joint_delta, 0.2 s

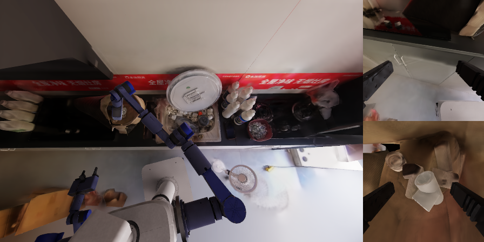R joints 8 111 67 -31 34 89 -46, 672 91 304, 18 38 -91, 97 -20 11, 74. L joints 108 91 -74 -139 22 48 -14, 349 427 114, 85 0 -53, 1 -100 0, 82. Base. Head -28 47. Camera 281 -251 1050, 28 -7 -96, -24 -97 0

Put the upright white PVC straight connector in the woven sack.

R500500500499500502500499 B500500500 E501500
